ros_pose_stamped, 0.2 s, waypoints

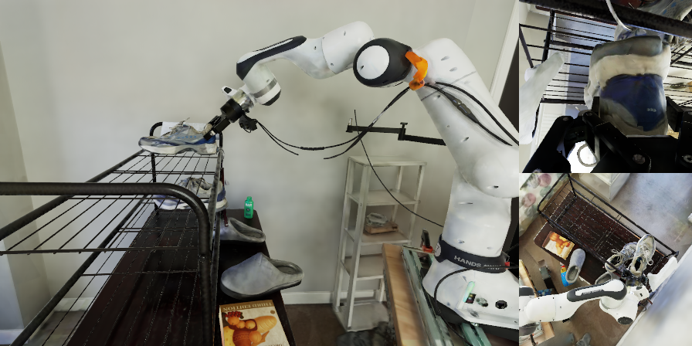R 809 -119 377, 53 52 -67, -70 72 1, 73. Camera 288 682 510, 33 -90 -27, -93 -36 5
pose: {position: {x: 0.8090, y: -0.1194, z: 0.3768}, orientation: {x: -0.341, y: 0.848, z: 0.157, w: 0.375}}
gripper: {position: 0.0726}

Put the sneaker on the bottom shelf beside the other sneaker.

pose: {position: {x: 0.8109, y: -0.1175, z: 0.3735}, orientation: {x: -0.343, y: 0.847, z: 0.156, w: 0.375}}
gripper: {position: 0.0327}
